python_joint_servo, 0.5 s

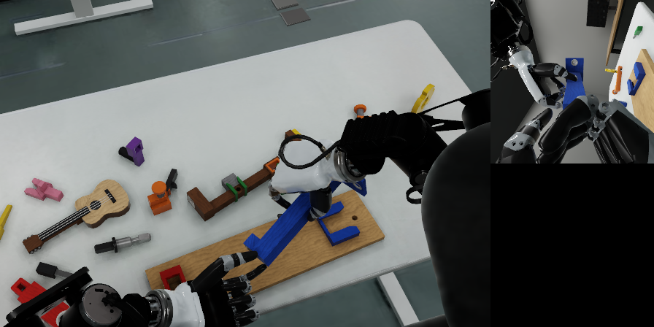R joints 101 -26 -13 100 -67 22 -25, 356 -13 156, -33 20 -92, 73 67 -12, 26, tips -46 123 179, -52 172 196, -52 124 145, -72 130 134, -91 136 124. L joints -45 48 -11 -101 -42 0 27, 303 70 136, 51 -83 25, 3 -27 -96, 51, tips 50 103 186, 54 187 196, 55 125 144, 76 130 135, 96 133 126. Camera -14 172 858, 56 -15 -82, -26 -97 0
right.servo_j([1.758, -0.457, -0.222, 1.751, -1.175, 0.386, -0.436])
right.gripper.move(0.026)
right.move_thumb(-0.046, 0.123, 0.179)
right.move_index(-0.052, 0.172, 0.196)
right.move_middle(-0.052, 0.124, 0.145)
right.move_ring(-0.072, 0.130, 0.134)
right.move_little(-0.091, 0.136, 0.124)
left.servo_j([-0.782, 0.833, -0.185, -1.767, -0.730, 0.007, 0.479])
left.gripper.move(0.051)
left.move_thumb(0.050, 0.103, 0.186)
left.move_index(0.054, 0.187, 0.196)
left.move_middle(0.055, 0.125, 0.144)
left.move_ring(0.076, 0.130, 0.135)
left.move_little(0.096, 0.133, 0.126)

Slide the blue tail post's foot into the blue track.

right.gripper.move(0.000)
left.servo_j([-0.799, 0.801, -0.189, -1.751, -0.739, 0.031, 0.476])
left.gripper.move(0.048)
